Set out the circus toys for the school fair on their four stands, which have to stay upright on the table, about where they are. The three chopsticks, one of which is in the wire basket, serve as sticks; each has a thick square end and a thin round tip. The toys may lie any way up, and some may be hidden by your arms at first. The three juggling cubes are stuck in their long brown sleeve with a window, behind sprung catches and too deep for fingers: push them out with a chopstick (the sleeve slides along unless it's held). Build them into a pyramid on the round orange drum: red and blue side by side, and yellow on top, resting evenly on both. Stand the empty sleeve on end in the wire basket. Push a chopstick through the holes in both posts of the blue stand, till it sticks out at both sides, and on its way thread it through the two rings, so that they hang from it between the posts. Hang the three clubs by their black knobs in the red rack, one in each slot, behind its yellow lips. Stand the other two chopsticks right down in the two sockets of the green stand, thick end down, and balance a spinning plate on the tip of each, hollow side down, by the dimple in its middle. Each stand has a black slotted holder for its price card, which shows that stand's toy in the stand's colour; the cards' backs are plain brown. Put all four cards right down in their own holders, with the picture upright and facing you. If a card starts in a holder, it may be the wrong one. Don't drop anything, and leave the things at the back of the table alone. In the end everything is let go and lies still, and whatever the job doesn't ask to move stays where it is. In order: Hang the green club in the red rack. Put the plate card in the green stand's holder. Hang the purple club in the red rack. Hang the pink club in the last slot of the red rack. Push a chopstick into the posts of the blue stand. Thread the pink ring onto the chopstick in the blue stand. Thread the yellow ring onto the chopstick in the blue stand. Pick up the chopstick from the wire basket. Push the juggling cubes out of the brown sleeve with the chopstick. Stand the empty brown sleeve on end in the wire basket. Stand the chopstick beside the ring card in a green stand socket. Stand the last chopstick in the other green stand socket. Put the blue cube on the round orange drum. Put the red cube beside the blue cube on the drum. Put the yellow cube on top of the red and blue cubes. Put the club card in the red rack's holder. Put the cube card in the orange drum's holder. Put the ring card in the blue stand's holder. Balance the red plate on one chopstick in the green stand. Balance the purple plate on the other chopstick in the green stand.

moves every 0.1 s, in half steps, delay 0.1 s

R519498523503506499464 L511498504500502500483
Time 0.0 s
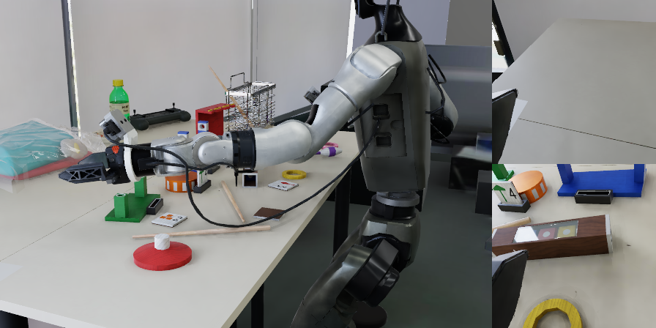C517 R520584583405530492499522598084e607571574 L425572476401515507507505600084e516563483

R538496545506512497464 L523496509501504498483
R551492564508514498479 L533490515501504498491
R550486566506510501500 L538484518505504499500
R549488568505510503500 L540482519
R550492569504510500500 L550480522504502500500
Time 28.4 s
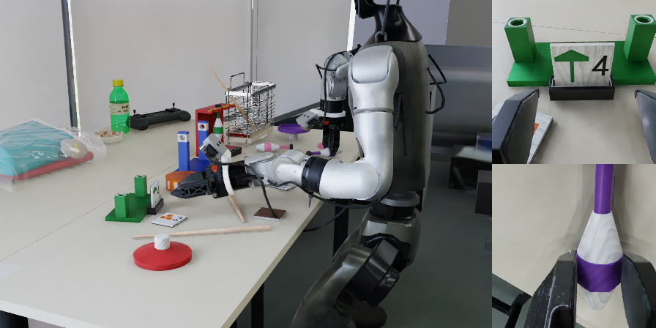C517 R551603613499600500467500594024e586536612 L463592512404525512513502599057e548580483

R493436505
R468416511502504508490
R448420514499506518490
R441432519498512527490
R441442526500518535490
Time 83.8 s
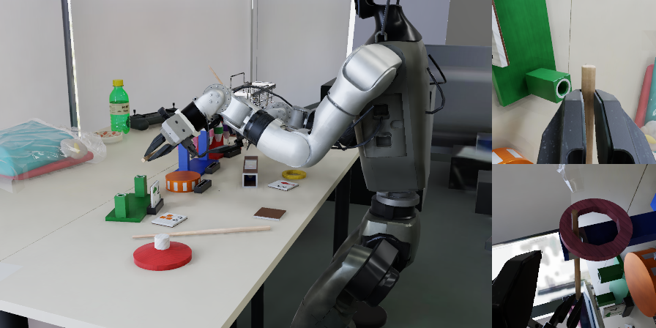C517 R472583574405523478526596492067e558578574 L449581524424565497436426519007e522572509

hold
hold
hold
hold
hold
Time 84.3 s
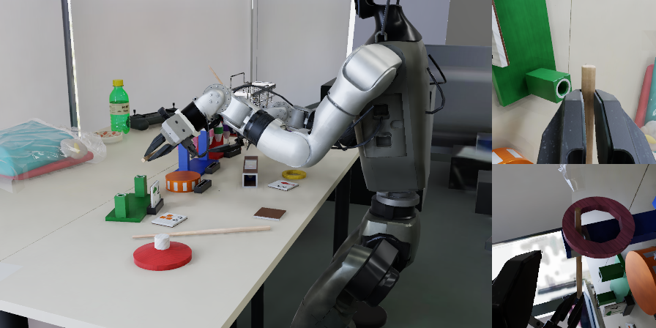C517 R473582574405523478526596492067e558578574 L449581524424565497436426519007e522572509

R506498501511492504509
R511496502525484508509
R520488498535478511500
R526488492537476512500e507500516
R535482492537476512500e512502512
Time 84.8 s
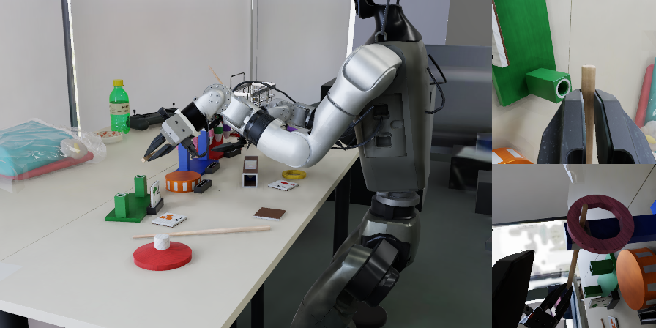C517 R475581575406522472521597508076e560578578 L449581524424565497436426519007e522572509

R541480501537480512500
R548480505539480513500
R552480502539480513500
R556482500537478512500
R557482498534478513500e528500519
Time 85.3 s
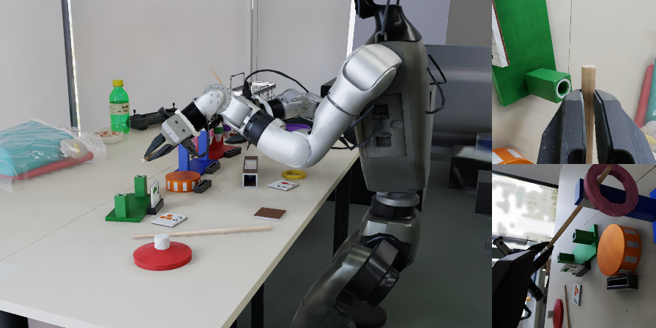C517 R485577575410524463508592539076e565578583 L449581524424565497436426519007e522572509

R558486499533478515500e529498517
R562492504536478514500
R564504509540480511500
R563506507537480512500
R562514508537482512500
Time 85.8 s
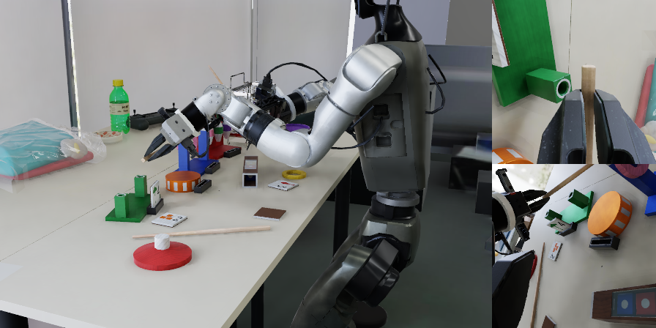C517 R499575574416526453490578561076e574577588 L449581524424565497436426519007e522572509

R561520510537482512500
R560528512537482512500
R557532513539482513500
R555536513539482516500
R553536512539482516500
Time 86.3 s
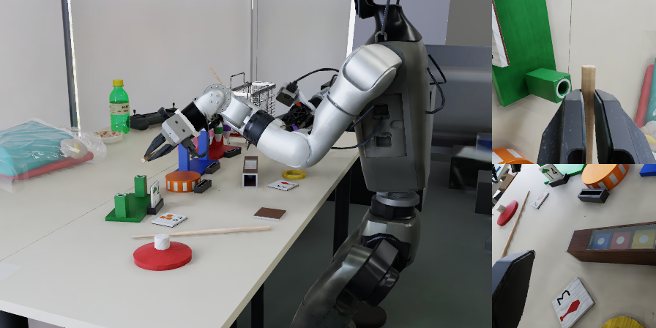C517 R514581574422532446472559576076e588574591 L449581524424565497436426519007e522572509

R550540513539482516500
R546540513539482516500
R527526513528488512500
R522526513526490511500
R526530515527490509500
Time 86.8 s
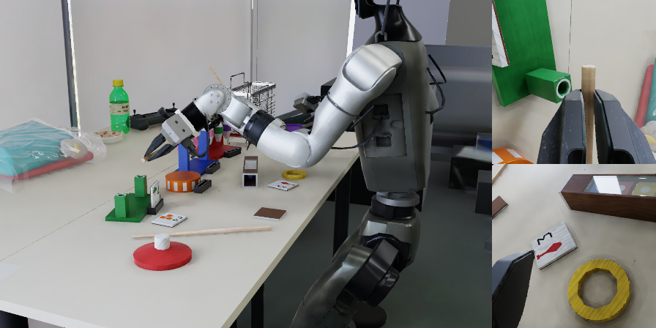C517 R523588574427537443455536582076e601569591 L449581524424565497436426519007e522572509

R530534515528490507500
R517522515520494505500
R514520515519496504500
R515522514519494504500
R517522515520494505500
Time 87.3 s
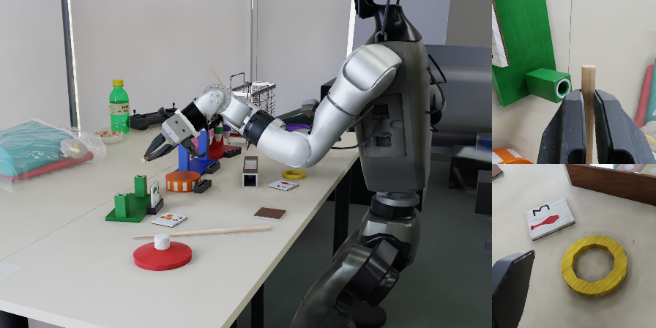C517 R527593574428540443448523582076e604567590 L449581524424565497436426519007e522572509

R517520515520494505500
R515520514518496501500
R515520514524490502500
R516520512531486506500
R515518514526490506500
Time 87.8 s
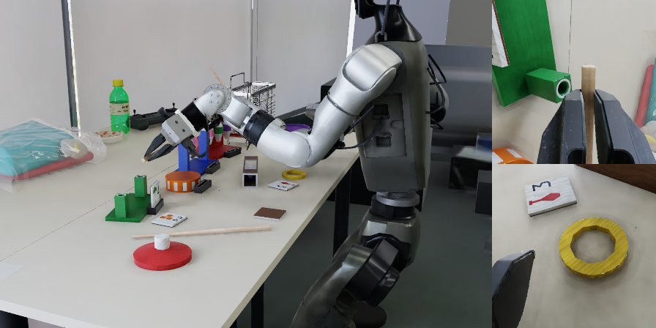C517 R530595575431544443441510580076e606566589 L449581524424565497436426519007e522572509

R511512513517496503500
R506510513510500499500
R507508511506500497500
R507508511506502497500
R505506512505502499500
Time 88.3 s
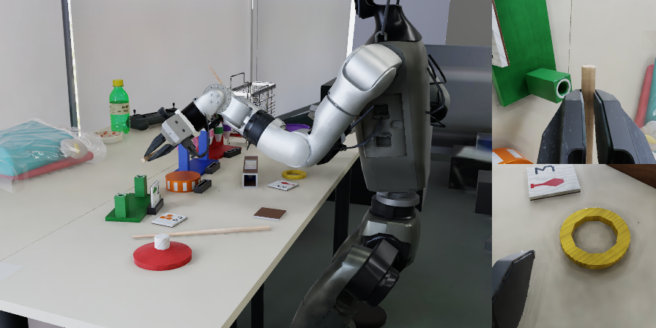C517 R531597575432547444437502578076e606565590 L449581524424565497436426519007e522572509

R503504511
R502502508
R501502505
hold
hold
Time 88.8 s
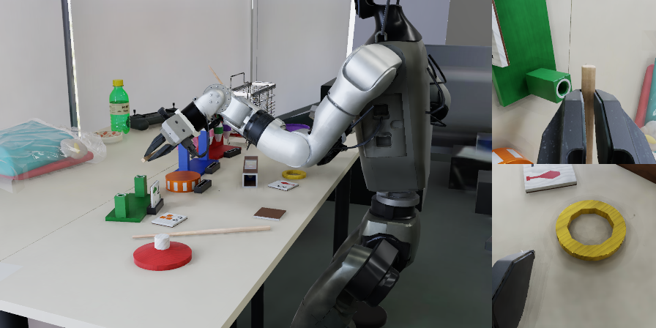C517 R531597576431548445438500578076e606565589 L449581524424565497436426519007e522572509

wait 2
R490512490
R480522479501500498500
R478524474
R484524477
R485518482
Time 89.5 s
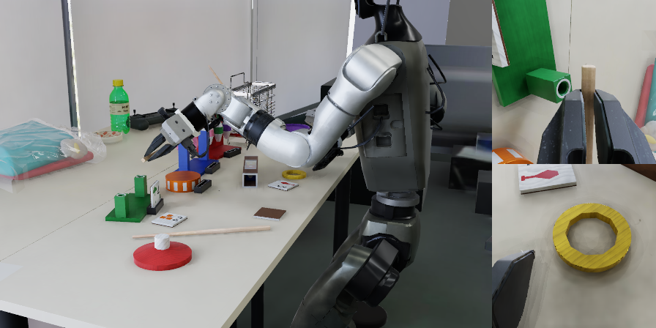C517 R528600574432549446438500578076e604567589 L449581524424565497436426519007e522572509

R484514484
R486512485
R489510487
R491510488
R489510487
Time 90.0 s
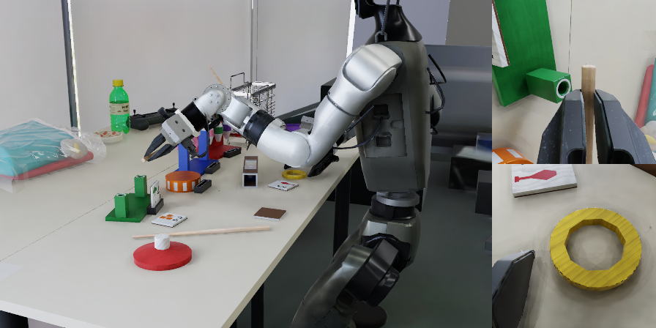C517 R525603571432549446438500578076e601569589 L449581524424565497436426519007e522572509

R487508486
R491506488
R495504493
R499504495
R500504496
